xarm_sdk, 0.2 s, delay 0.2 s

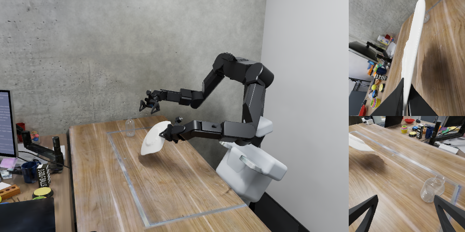R 542 -282 175, 68 56 -48, 64 -77 1, 94. L 567 148 180, 54 -78 -32, -65 -15 -74, 4. Camera 1015 1635 858, -31 -89 -34, -94 33 0
right.set_servo_cartesian([542.2, -281.9, 175.0, 178.9, -61.5, 40.5])
right.set_gripper_position(797)
left.set_servo_cartesian([567.0, 148.2, 180.4, -113.3, -36.1, -131.1])
left.set_gripper_position(36)

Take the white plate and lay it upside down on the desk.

right.set_servo_cartesian([568.2, -327.4, 140.7, 180.1, -58.6, 27.6])
right.set_gripper_position(805)
left.set_servo_cartesian([576.2, 152.7, 157.7, -106.2, -24.3, -134.3])
left.set_gripper_position(0)
